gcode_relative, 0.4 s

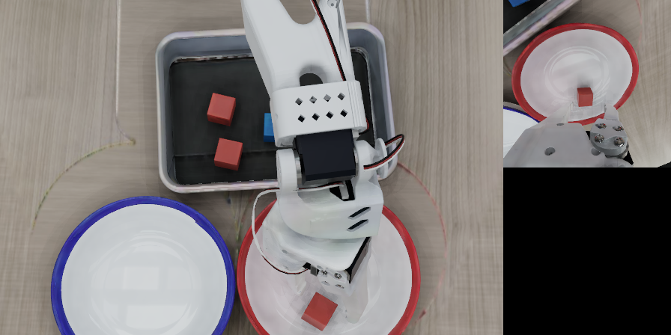R 328 51 52, 39 3 -92, 42 88 21, 34. Camera 375 -2 628, -24 0 -97, -1 100 0

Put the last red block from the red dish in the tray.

G91 G1 X5.5 Y-3.3 Z-17.8 A-0.1 B0.0 C-0.6 S34.9
